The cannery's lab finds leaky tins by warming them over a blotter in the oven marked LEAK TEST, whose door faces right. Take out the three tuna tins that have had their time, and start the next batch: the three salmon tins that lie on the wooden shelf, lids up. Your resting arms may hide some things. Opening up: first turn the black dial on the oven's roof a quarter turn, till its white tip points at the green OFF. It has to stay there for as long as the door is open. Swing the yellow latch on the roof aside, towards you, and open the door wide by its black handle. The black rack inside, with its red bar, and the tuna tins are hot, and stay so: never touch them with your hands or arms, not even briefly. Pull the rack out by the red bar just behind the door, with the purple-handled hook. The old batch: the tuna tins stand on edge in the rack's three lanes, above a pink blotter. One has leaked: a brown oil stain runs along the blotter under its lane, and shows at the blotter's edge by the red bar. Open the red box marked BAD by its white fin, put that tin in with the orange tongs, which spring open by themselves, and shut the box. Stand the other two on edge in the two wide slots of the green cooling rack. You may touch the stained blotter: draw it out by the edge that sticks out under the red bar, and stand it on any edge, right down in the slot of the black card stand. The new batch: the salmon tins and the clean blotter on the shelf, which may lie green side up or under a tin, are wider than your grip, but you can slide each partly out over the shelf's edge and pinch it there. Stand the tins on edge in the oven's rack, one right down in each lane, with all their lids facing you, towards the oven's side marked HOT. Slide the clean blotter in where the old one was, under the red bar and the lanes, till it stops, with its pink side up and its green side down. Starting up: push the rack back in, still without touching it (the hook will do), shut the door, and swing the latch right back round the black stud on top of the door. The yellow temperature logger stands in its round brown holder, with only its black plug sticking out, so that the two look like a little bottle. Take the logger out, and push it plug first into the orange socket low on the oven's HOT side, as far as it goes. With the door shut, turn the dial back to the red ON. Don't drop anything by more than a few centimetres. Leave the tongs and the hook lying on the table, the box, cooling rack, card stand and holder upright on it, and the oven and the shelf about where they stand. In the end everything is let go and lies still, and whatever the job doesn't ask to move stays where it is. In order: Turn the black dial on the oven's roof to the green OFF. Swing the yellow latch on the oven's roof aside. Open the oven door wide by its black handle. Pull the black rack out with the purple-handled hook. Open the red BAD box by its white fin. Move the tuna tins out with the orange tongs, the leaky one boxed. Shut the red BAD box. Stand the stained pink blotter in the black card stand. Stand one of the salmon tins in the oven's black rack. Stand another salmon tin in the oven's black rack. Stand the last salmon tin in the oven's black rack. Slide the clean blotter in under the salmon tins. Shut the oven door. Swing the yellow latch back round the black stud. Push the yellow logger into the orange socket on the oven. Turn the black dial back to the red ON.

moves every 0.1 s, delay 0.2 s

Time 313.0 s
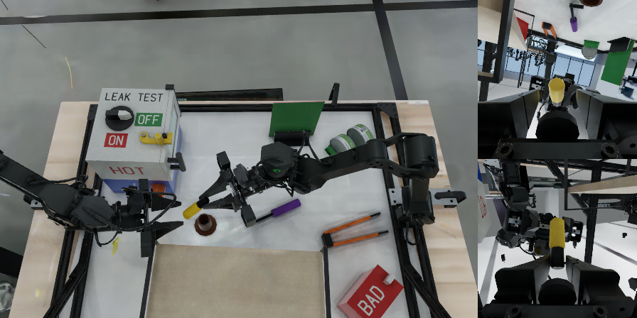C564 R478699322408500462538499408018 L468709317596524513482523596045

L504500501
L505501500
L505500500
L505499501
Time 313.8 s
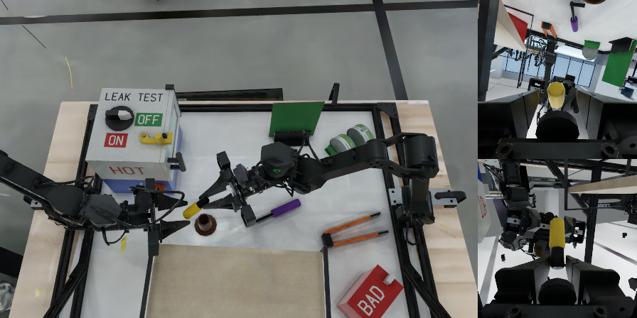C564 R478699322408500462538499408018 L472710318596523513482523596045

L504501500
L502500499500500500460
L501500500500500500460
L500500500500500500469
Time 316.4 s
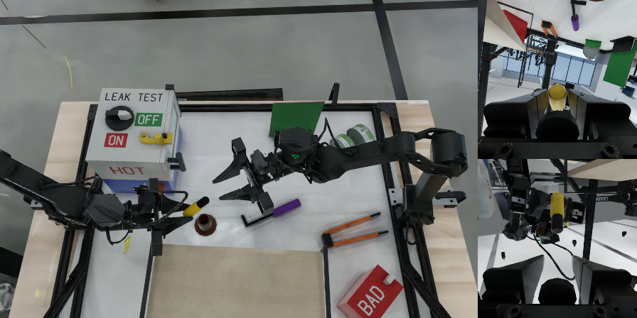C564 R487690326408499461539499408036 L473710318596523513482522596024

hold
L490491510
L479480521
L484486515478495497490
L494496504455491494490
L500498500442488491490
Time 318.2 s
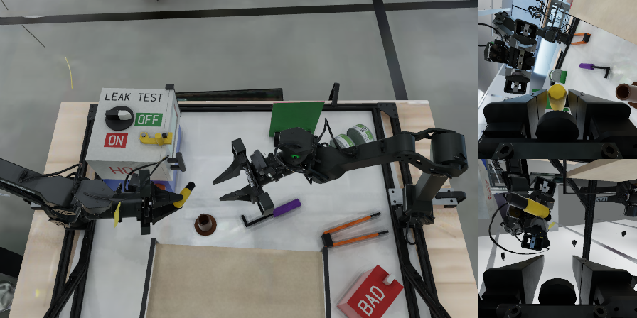C564 R487690326408499461539499408036 L468705324596522514483593468024

L500506499500500502490
L498522495499498509490
L494543491499496517490
L487559490502494524490
L478565492507493527490
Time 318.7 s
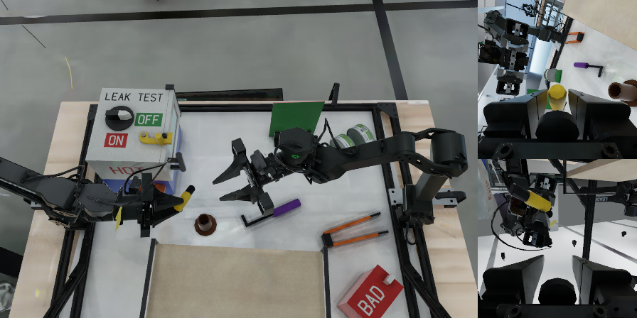C564 R487690326408499461539499408036 L467713322593534515473590467024

L470562497512491527490
L465553502518491524490
L464539507522494518490
L468524510525497513490
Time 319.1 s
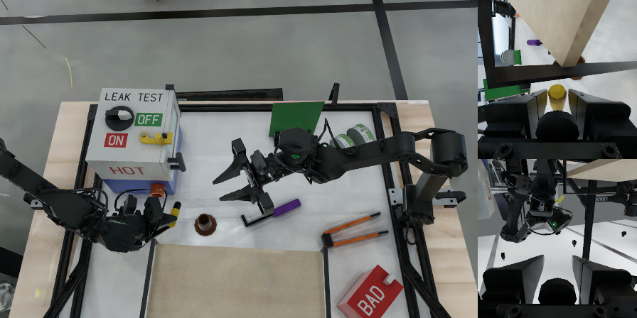C564 R487690326408499461539499408036 L456737320573560533445580476024

L475513510524499508490
L484504507519501504490
L491500504512501501490
L497500502505501500490
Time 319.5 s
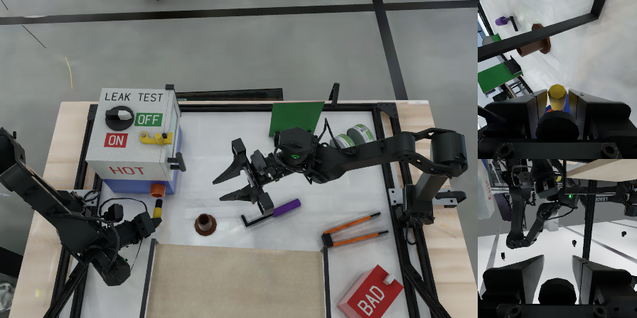C564 R487690326408499461539499408036 L445743324565555552436577499024

hold
hold
hold
hold
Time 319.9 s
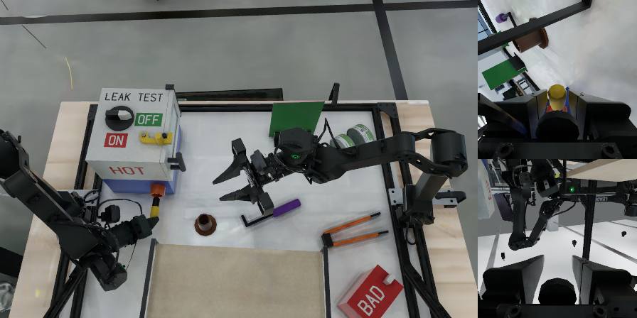C564 R487690326408499461539499408036 L445743324566553554436577503024

L499500503500500502490
L500500504
L500500505500500502490
L500500505500500502490
L500500505500500503490
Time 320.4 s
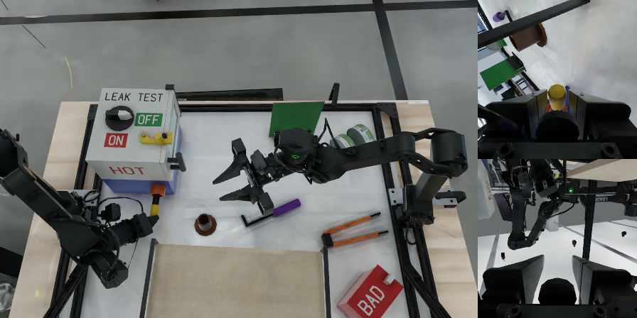C564 R487690326408499461539499408036 L445743325565554554435576503024

L500500505
L500500505500500503490
L500500504
L501500504500500502490
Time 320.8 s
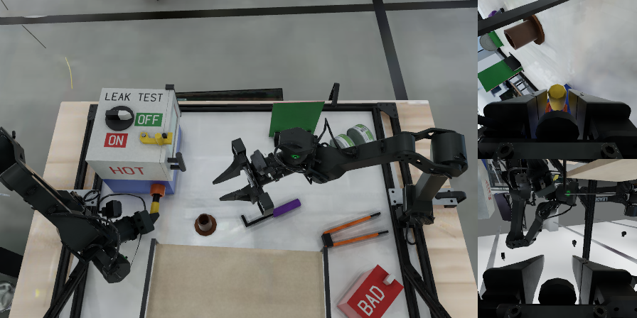C564 R487690326408499461539499408036 L445743328563556554432573503024

L501499505500500502490
L500500504
L500500503500500502490
L500500503500501502490
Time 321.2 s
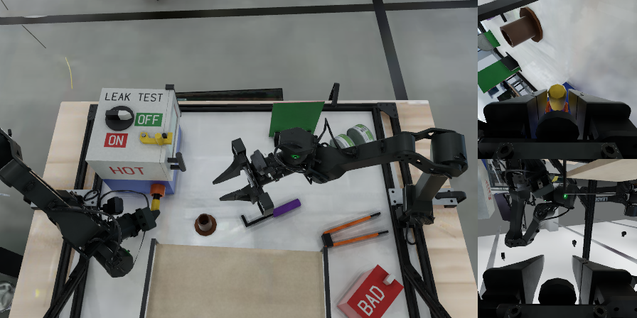C564 R487690326408499461539499408036 L445743329561558554429571503024

L500500505500500503490
L500500505
L501500505500500502490
L500500505500501503490
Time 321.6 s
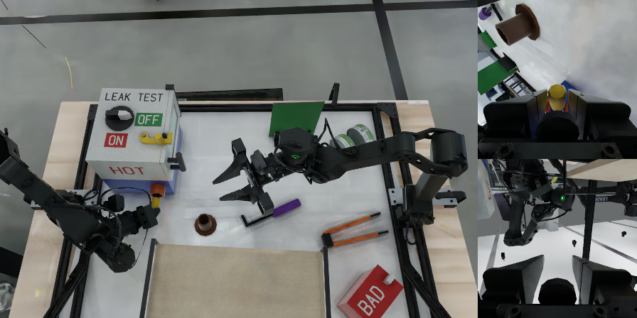C564 R487690326408499461539499408036 L445743331559560554427569503024

L500500505
L500501505500500503490
L500501505
L501499504500500502490
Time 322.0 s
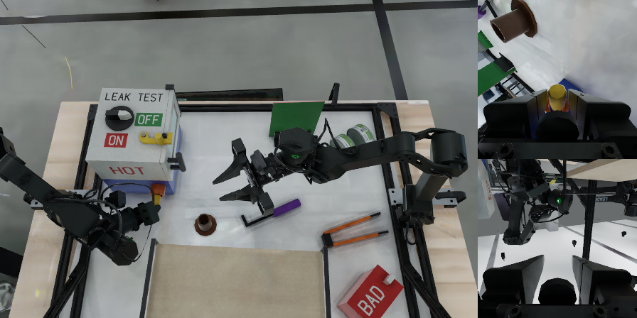C564 R487690326408499461539499408036 L445743333557562554425566503024

L500499503
L500500503500500502490
L500500504
L501500505500500502490
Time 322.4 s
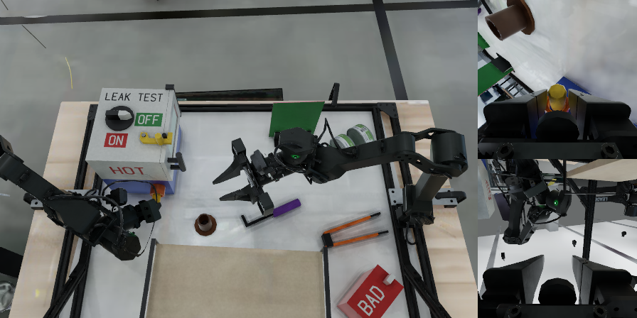C564 R487690326408499461539499408036 L445743334556563554423564503024

L500500505500500503490
L500500505
L501500504500500502490
L500500505500500503490
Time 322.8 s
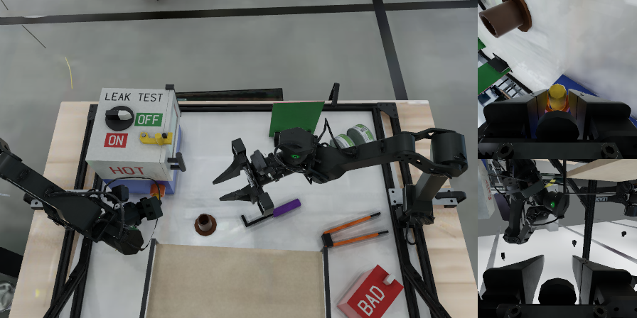C564 R487690326408499461539499408036 L445743336553565554421562503024

L500499505
L500500505500500503490
L501500505
L501500503500500502490
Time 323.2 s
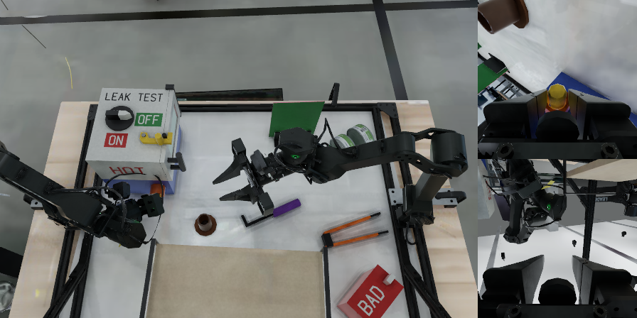C564 R487690326408499461539499408036 L445743338551567554419559503024

L500500500500500500490
hold
hold
hold
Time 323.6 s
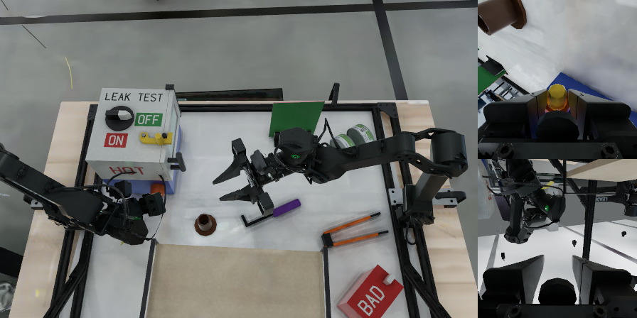C564 R487690326408499461539499408036 L445743338550568553418558503024

hold
L500500500500500501514
L500500500500500501514
L501500501500500500512
hold
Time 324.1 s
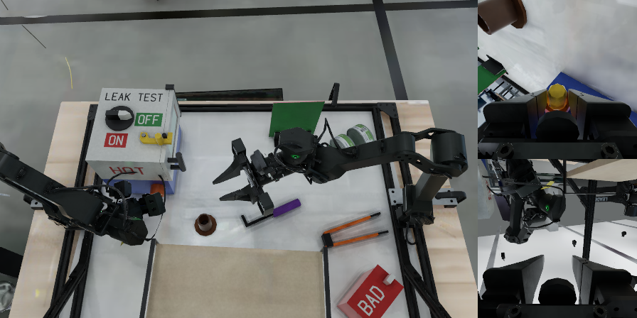C564 R487690326408499461539499408036 L445743339550568554418558503034

hold
hold
hold
L493481491
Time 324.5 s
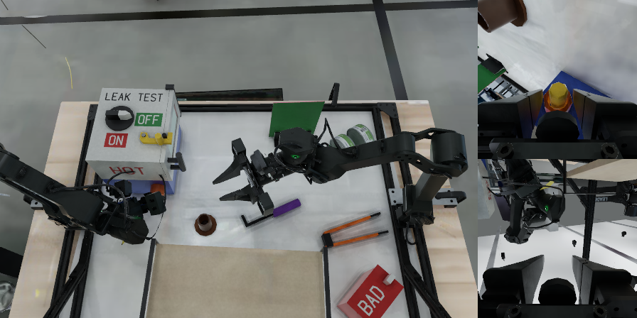C564 R487690326408499461539499408036 L445743339550568554418558503036

L486462482
L489449488500500499500
L495445497
L500443500500500498493
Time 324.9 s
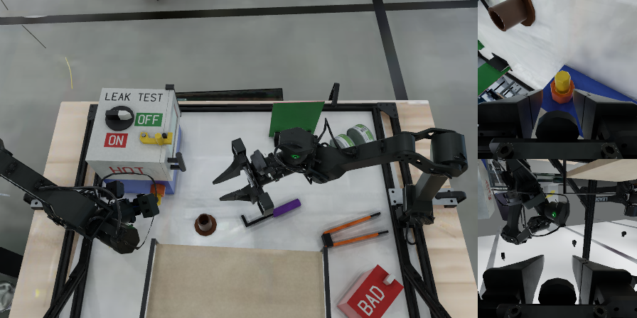C564 R487690326408499461539499408036 L442731334550568554419558503036

L499444500500500497493
L499444501500499497500
L499443501500500497500
L499444501
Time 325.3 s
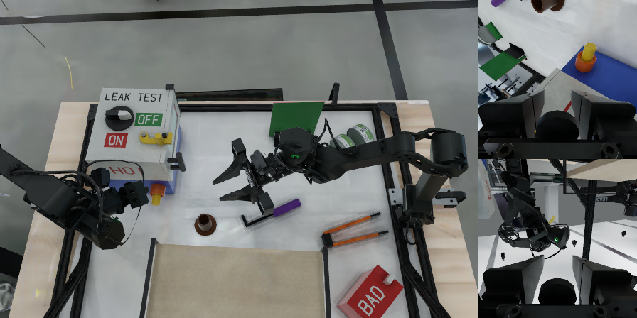C564 R487690326408499461539499408036 L442708334553566554421561503030

L499444500500500498500
L500467500
L500489500
hold
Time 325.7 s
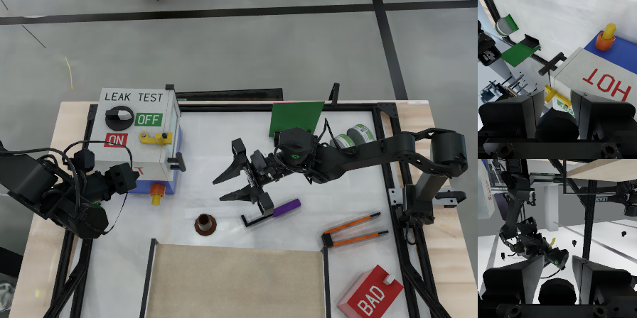C564 R487690326408499461539499408036 L442688334554564554422563503030

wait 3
L500500501
L500502504499497501500
L499503507497494501500
L499503511494491502500
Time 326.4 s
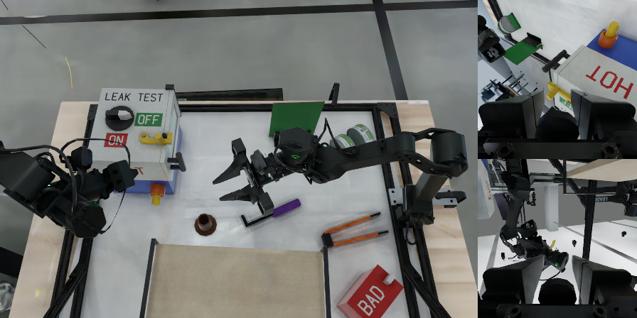C564 R487690326408499461539499408036 L442689335554565554422563502030

L498504514493488503500
L497505517491486502500
L497505519490485502500
L496505521488482501500
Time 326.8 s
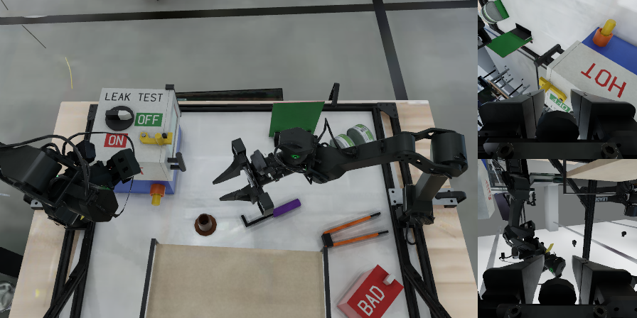C564 R487690326408499461539499408036 L441690340542572556421559484030

L495505522487481501500
L494504524487480499500
L493503525487480498500
L492502526486479497500
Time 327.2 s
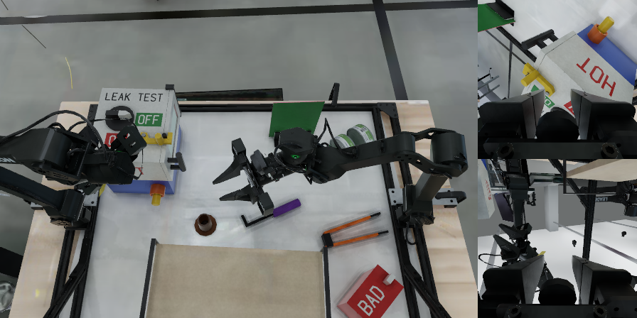C564 R487690326408499461539499408036 L439692350527581551429553453030

L492501526486479495500
L491500526487479494500
L490499526488480493500
L489498526489481492500
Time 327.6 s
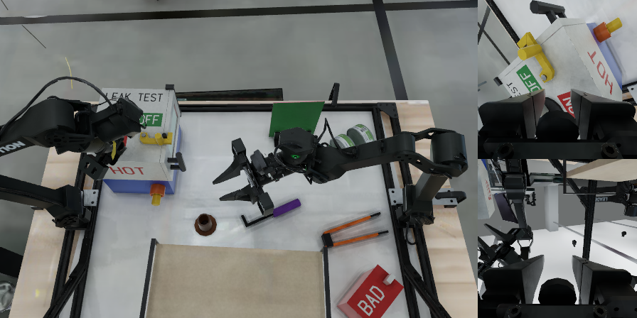C564 R487690326408499461539499408036 L436693360518589542451545426030

L488497525491482492500
L488496524492483492500
L488496522493484491500
L489496520495486492500
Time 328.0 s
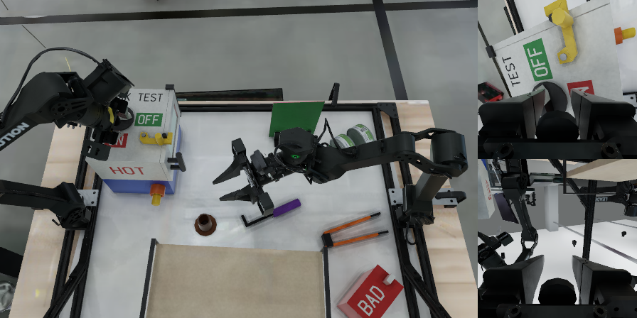C564 R487690326408499461539499408036 L431692371518592534477537410030

L490495517496488493500
L491496514497491494500
L493497510498493496500
L496499505499496498500
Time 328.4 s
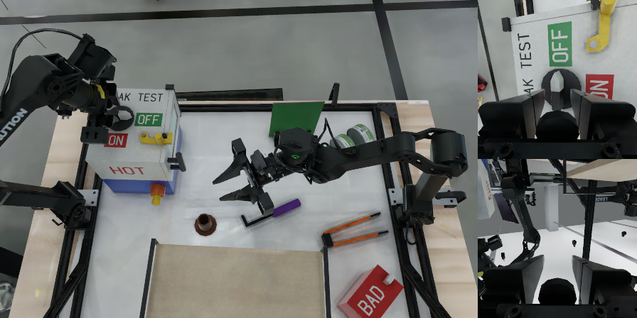C564 R487690326408499461539499408036 L427690378521593531497533405030

L499499503
hold
hold
hold
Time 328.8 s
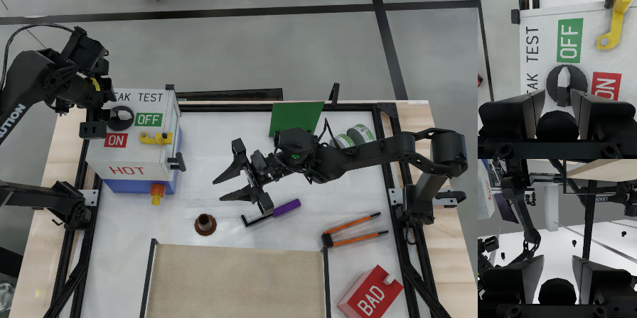C564 R487690326408499461539499408036 L426690380522592531501532405030

hold
L500503500499500500500
L499506500497500501500
L500507500497500502500
L500507500498500502500
L500506500498500501500
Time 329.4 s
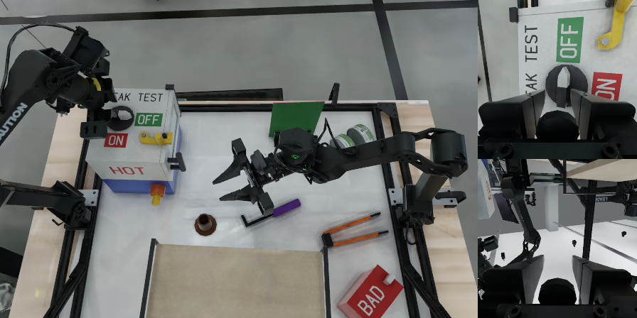C564 R487690326408499461539499408036 L426692380521593529501529404030

L500505500498500501500
L500503500
L499504500498500501500
L499505499498501502500
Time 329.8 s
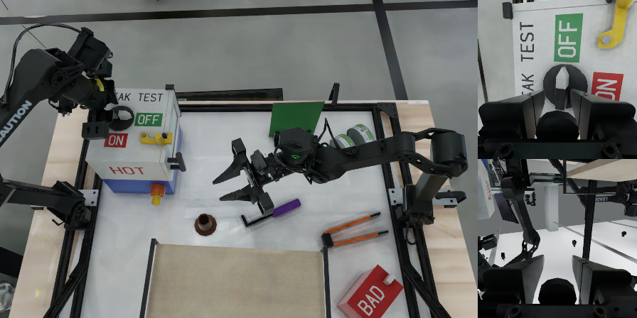C564 R487690326408499461539499408036 L426694380519594527500527404030

L500506500
L500505500498500501500
L499505500497500501500
L500505500498500502500
